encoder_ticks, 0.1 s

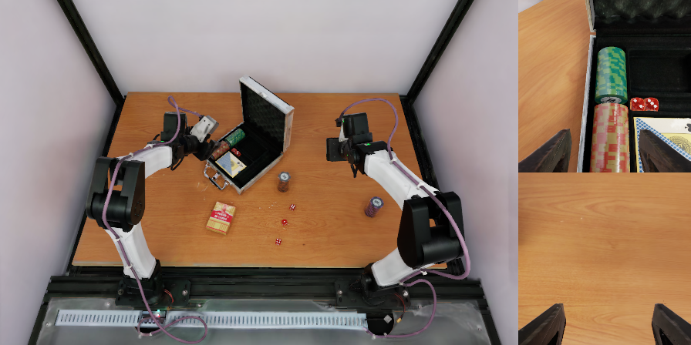R joints 12 88 61 -22 6 5, 409 -241 140, 65 2 -76, 6 -100 2, 58. L joints -7 107 64 0 26 25, 467 166 94, 59 -52 -62, -68 -74 -3, 46. Camera -178 1 952, 52 1 -85, 0 -100 -1
2183,3053,2742,1793,2120,2104,58,1963,3268,2775,2045,2339,2328,46

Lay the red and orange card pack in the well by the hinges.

2265,3035,2725,1793,2204,2199,72,1984,3190,2741,1958,2299,2299,46
